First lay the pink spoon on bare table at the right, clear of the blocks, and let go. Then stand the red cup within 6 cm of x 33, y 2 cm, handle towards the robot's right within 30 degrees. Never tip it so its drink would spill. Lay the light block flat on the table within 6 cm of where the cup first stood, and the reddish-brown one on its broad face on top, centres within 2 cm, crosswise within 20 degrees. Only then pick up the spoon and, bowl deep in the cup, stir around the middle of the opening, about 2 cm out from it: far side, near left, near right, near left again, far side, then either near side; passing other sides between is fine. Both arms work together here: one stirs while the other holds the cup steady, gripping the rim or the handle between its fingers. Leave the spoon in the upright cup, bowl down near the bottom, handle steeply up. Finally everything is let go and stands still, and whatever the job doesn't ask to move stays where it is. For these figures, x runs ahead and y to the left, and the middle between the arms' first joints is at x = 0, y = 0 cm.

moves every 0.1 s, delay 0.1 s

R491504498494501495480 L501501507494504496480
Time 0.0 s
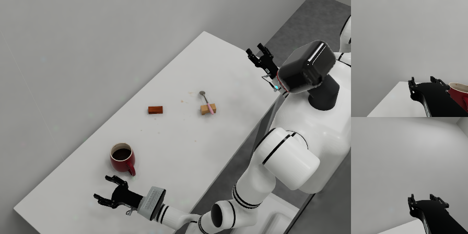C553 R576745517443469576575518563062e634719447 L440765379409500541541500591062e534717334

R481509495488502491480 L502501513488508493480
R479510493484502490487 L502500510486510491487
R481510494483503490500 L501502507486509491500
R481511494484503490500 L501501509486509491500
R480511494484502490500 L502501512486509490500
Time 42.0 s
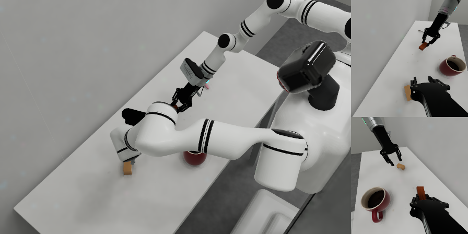C553 R498775464444580477455493589028e580669484 L475771421508585552596507474047e491656362

R503485481500484500490 L522484517500513498500
R502487484500488500490 L520486516500511498500
R502488486500489500490 L519486515499510498500
R502487484501487500490 L520486515499511498500
R502487484500487500490 L521486516500511498500
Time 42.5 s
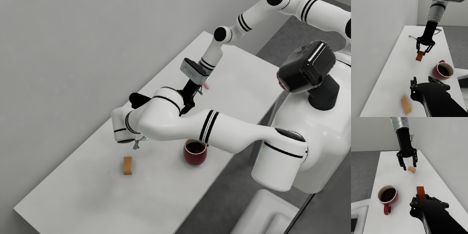C553 R500769455451580465435494576028e579666483 L484763429520585549590503457047e494653368

R501492491500493501490e500500500 L512493508500506499500
R501495492500495500490 L510495506500505499500
R502495493500494500490 L510494506500505499500
R500494492500494500490 L510493507500506499500
R502496492500494500490 L508495505500505500500
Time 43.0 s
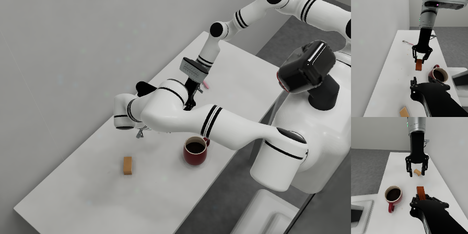C553 R501765451455579459426493567028e578665483 L489759433527584547586501449047e496651372

R501496493500495500490 L507497504500504500500
R501497494500497500490 L507497503499503499500
R500497494500497500490 L506497503499503499500
R501497494500496500490 L506497503500503500500
R500497495500496500490 L506497502500503500500
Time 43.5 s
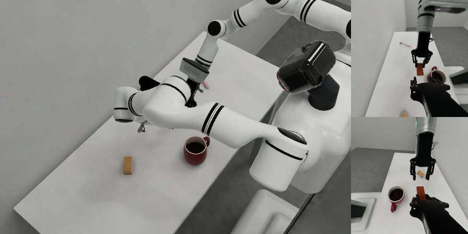C553 R501763448459580456421494561028e577664481 L493757436531584545582500443047e497651375

R501498495 L504498502
R500499497 L502499501
hold
hold
hold
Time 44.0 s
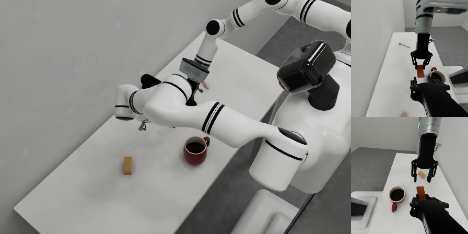C553 R502763447460580454420494559028e576664481 L494756436531584545581501442047e498650375

hold
L505508505498500499500
L509515510496500498500
L512520511496500498500
L512522510496500498500
L508514505497500499460
L505506501499501500460
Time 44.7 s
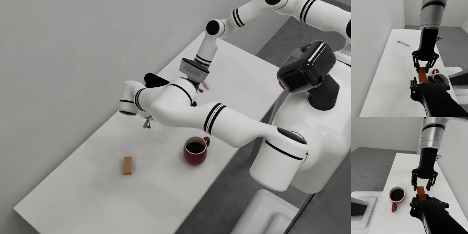C553 R501762447460580454420494559028e576664481 L497762441533585541582496443047e501658381

L500501499500501500465
L499501499500500500473
L500501499500500500473
L500501499500500500473
R500500500500500500519
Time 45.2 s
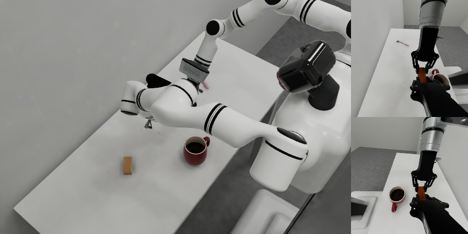C553 R501763446460580454420494559028e576664481 L498764441533586540582495442028e501660381

R500500500500500500519
R500500500500500500516
hold
hold
hold
